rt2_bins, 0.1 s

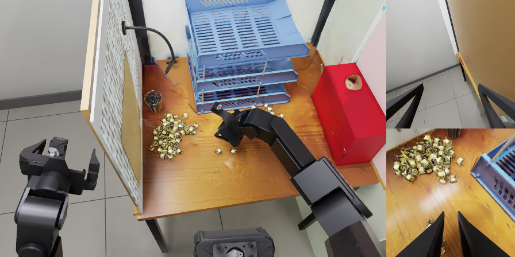R 532 -61 45, 30 51 -80, 85 -52 -1, 24. L 351 302 326, 93 -2 -36, -14 -95 -29, 99. Camera 30 51 931, 51 -3 -86, -6 -100 0

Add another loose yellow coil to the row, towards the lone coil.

0 132 133 127 132 127 132 191 128 128 128 128 128 128 2
